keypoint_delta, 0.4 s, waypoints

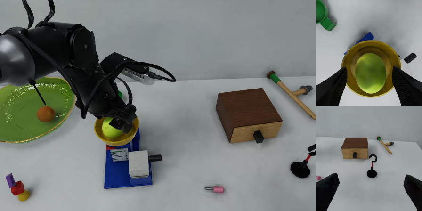R 309 394 167, -5 29 96, 100 -3 6, 100. L -103 413 359, 14 97 20, 83 0 -56, 66. Camera 540, -2 72 69, 100 3 0

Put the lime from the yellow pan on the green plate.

L501507501500499500500499500
